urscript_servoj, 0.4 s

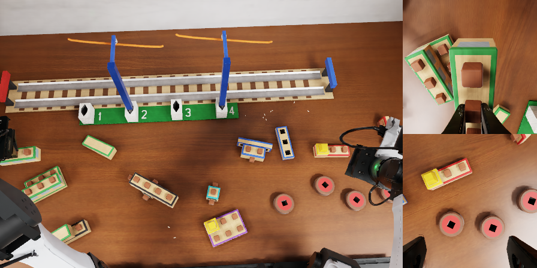R joints -25 63 59 -63 0 0, 222 -354 185, 35 -16 -92, -42 -91 0, 67. L joints 35 114 103 -81 0 -61, 304 464 145, -2 -2 -100, 100 9 -3, 14. Camera 29 22 899, 37 -1 -93, -4 -100 0
servoj([-0.4321, 1.0977, 1.0224, -1.0984, 0.0023, -0.0062]) # right
rq_move(74) # right
servoj([0.6085, 1.9921, 1.8032, -1.4165, -0.0020, -1.0590]) # left
rq_move(217) # left

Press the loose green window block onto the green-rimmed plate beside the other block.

rq_move(76) # right
servoj([0.6355, 1.8516, 1.5654, -1.2930, -0.0015, -1.3716]) # left
rq_move(255) # left
